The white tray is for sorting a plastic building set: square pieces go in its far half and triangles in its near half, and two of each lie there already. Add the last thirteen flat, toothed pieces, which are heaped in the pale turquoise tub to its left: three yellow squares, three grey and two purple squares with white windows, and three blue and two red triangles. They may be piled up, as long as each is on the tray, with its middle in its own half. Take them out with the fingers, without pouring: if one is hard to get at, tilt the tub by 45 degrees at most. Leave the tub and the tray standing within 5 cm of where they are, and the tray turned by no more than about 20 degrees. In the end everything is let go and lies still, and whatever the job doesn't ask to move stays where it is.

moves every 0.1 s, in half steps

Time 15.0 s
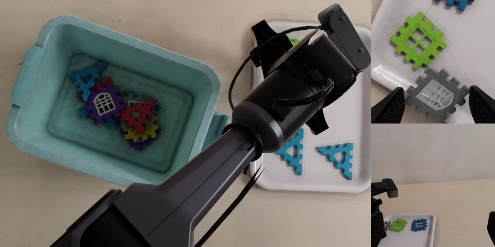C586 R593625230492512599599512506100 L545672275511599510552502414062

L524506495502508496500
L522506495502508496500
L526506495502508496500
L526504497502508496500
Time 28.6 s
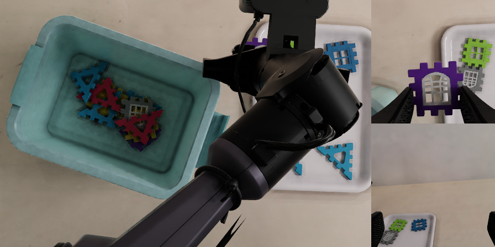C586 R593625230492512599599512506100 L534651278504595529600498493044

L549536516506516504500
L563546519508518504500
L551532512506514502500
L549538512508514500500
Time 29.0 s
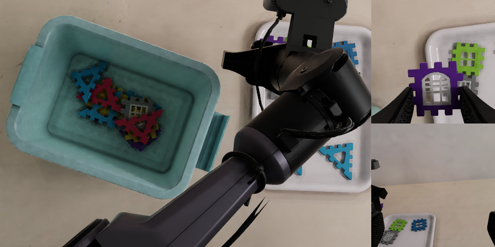C586 R593625230492512599599512506100 L540659280504595530599501486044

L551542514508516500500
L555550518510518500500
L544540510508514500500
L536534506508510498500
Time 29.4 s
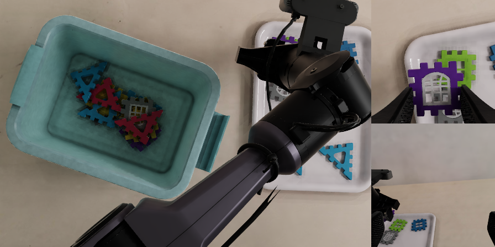C586 R593625230492512599599512506100 L546668282505595532598502479044

L532528507506508498500
L530526507506508498500
L526522505506506498500
L524516503506506498500
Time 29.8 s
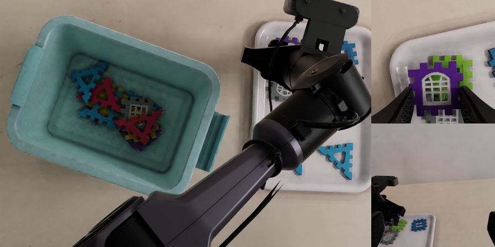C586 R593625230492512599599512506100 L549674283506594533597502477044

L522510503506506498500
L522508501504504498500
L520508501504504498500
L520508501504504498500
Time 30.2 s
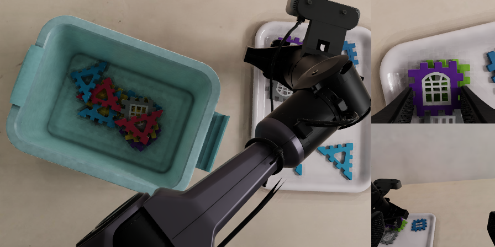C586 R593625230492512599599512506100 L550677284507594534597501476044

L520508499504506498500
L518502499504504498500
L516496497504504498500
L514492497
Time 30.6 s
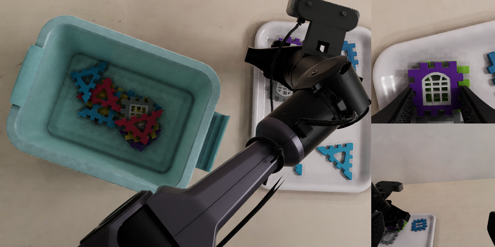C586 R593625230492512599599512506100 L551678284507594534597501476044

L514490497
L512490497
L512490497
L510492498
L508494500
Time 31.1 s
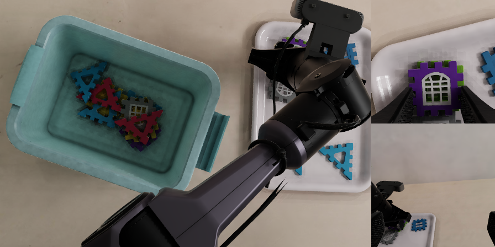C586 R593625230492512599599512506100 L552678284508594535597501474044

L504494502
L500496502
hold
hold
hold
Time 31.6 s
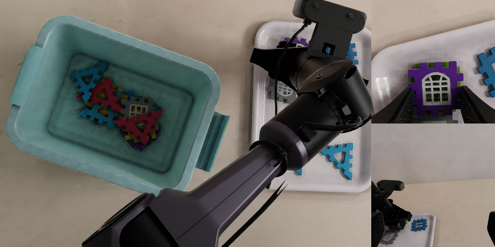C586 R593625230492512599599512506100 L553677284509593535597501474044

L498500500500500502532
L498500500500500502532
L498500500500500500521
hold
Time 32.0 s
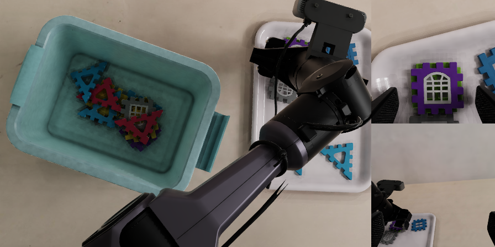C586 R593625230492512599599512506100 L552677284508593535597501474075

hold
hold
hold
L474460499498502502500
L446422500496504504500
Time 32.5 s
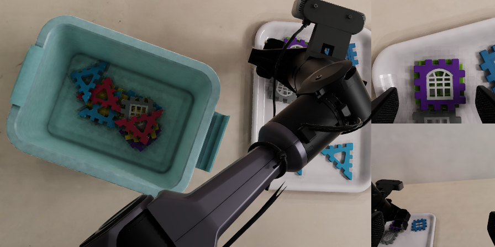C586 R593625230492512599599512506100 L551675283508593535596502473075

L420398502492506504500
L400394502488504507500
L384410497484504509500
L377422489482506509500
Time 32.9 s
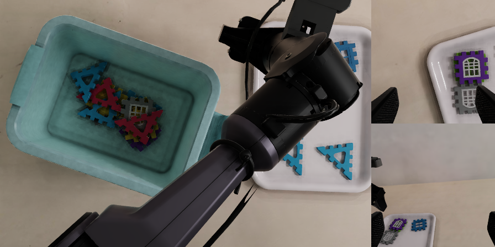C586 R593625230492512599599512506100 L537656285507594532595503469075

L387442481482506509500
L401458478484504507500
L409468478484504505500
L439482479486502503500
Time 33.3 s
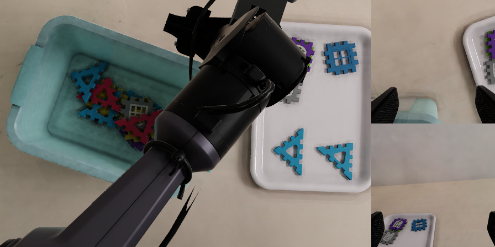C586 R593625230492512599599512506100 L521647283505596526594504466075

L439492473484502503500
L428498467482502505500
L418500460480502505500
L437500469484502503500
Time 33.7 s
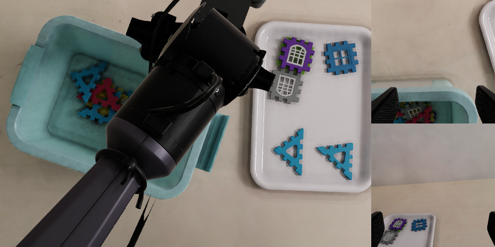C586 R593625230492512599599512506100 L510645279505598520593503464075

L440512465484500503500
L438526457482500503500
L436532449480502503500
L442540451482502503500
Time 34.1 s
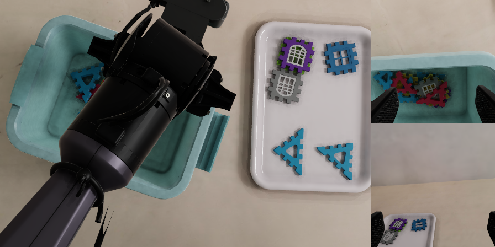C586 R593625230492512599599512506100 L500649271501599511593503463075

L448546452484500501500
L469536467488500499500
L477534473490500498500
L481534475492500498500
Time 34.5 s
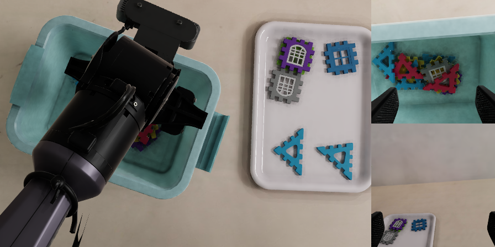C586 R593625230492512599599512506100 L493654266500600504593501462075

L485526481494498498500
L487528481494498498500
L487526483494498498500
L487526481
